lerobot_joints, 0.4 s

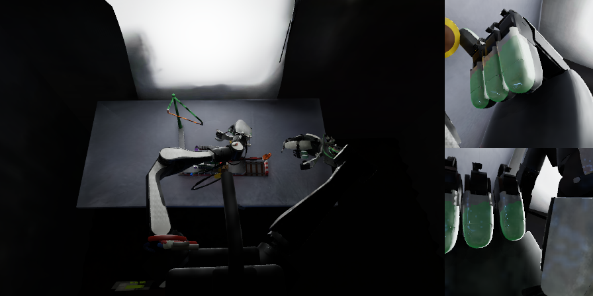R joints -88 -36 69 -20 50 87, 397 -275 215, 34 91 22, -63 5 77, 15, tips 31 86 67, 35 47 73, 15 70 -3, 30 67 -19, 44 66 -31. L joints 20 -114 89 86 46 -4, 504 -69 45, 15 29 -94, 90 -44 1, 36, tips 6 -105 86, 6 -43 90, 16 -80 19, 36 -79 13, 54 -79 7. Camera -132 25 1203, 46 -3 -89, -1 -100 2
{"right_j1.pos": -87.6, "right_j2.pos": -35.6, "right_j3.pos": 68.6, "right_j4.pos": -19.9, "right_j5.pos": 49.8, "right_j6.pos": 86.7, "right_grip.pos": 15, "right_thumb_x.pos": 30.6, "right_thumb_y.pos": 86.0, "right_thumb_z.pos": 66.6, "right_index_x.pos": 35.0, "right_index_y.pos": 47.4, "right_index_z.pos": 73.3, "right_middle_x.pos": 14.8, "right_middle_y.pos": 69.7, "right_middle_z.pos": -3.2, "right_ring_x.pos": 29.8, "right_ring_y.pos": 66.9, "right_ring_z.pos": -18.8, "right_little_x.pos": 43.9, "right_little_y.pos": 66.1, "right_little_z.pos": -31.4, "left_j1.pos": 20.3, "left_j2.pos": -113.9, "left_j3.pos": 88.9, "left_j4.pos": 85.9, "left_j5.pos": 45.6, "left_j6.pos": -4.4, "left_grip.pos": 37, "left_thumb_x.pos": 6.0, "left_thumb_y.pos": -105.1, "left_thumb_z.pos": 86.5, "left_index_x.pos": 5.9, "left_index_y.pos": -43.2, "left_index_z.pos": 89.7, "left_middle_x.pos": 16.0, "left_middle_y.pos": -79.5, "left_middle_z.pos": 19.4, "left_ring_x.pos": 36.0, "left_ring_y.pos": -78.9, "left_ring_z.pos": 13.2, "left_little_x.pos": 54.0, "left_little_y.pos": -79.4, "left_little_z.pos": 7.2}

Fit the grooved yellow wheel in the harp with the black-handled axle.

{"right_j1.pos": -95.7, "right_j2.pos": -34.4, "right_j3.pos": 59.1, "right_j4.pos": -10.1, "right_j5.pos": 49.9, "right_j6.pos": 98.6, "right_grip.pos": 0, "right_thumb_x.pos": 30.6, "right_thumb_y.pos": 86.2, "right_thumb_z.pos": 66.7, "right_index_x.pos": 35.0, "right_index_y.pos": 47.2, "right_index_z.pos": 73.3, "right_middle_x.pos": 14.8, "right_middle_y.pos": 69.7, "right_middle_z.pos": -3.2, "right_ring_x.pos": 29.9, "right_ring_y.pos": 66.9, "right_ring_z.pos": -18.7, "right_little_x.pos": 44.0, "right_little_y.pos": 66.2, "right_little_z.pos": -31.4, "left_j1.pos": 12.8, "left_j2.pos": -106.0, "left_j3.pos": 75.4, "left_j4.pos": 80.1, "left_j5.pos": 51.2, "left_j6.pos": -16.6, "left_grip.pos": 0, "left_thumb_x.pos": 5.9, "left_thumb_y.pos": -105.3, "left_thumb_z.pos": 86.5, "left_index_x.pos": 5.9, "left_index_y.pos": -43.1, "left_index_z.pos": 89.7, "left_middle_x.pos": 16.0, "left_middle_y.pos": -79.5, "left_middle_z.pos": 19.4, "left_ring_x.pos": 35.9, "left_ring_y.pos": -78.9, "left_ring_z.pos": 13.2, "left_little_x.pos": 54.0, "left_little_y.pos": -79.4, "left_little_z.pos": 7.2}
